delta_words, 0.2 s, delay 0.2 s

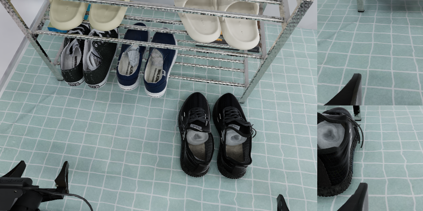R 329 561 43, 10 44 89, 99 -1 -10, 97. L -287 577 129, 0 40 92, 100 4 -1, 100. Camera 690, 0 89 46, 100 0 0

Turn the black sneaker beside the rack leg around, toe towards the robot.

R left 14 up 17 away 8 tipnear 14 ccw 12 tipright 10 close 14
